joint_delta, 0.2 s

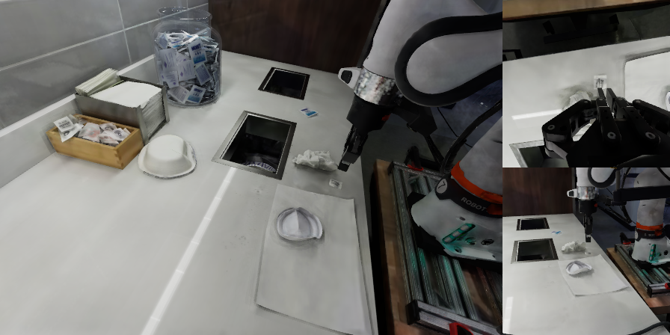R joints -37 -48 56 -173 53 128 -26, 275 26 66, 0 1 -100, 10 99 1, 11. Camera 379 516 416, 17 -73 -66, -94 -32 10

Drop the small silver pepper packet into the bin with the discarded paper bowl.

R495525517498514526502535
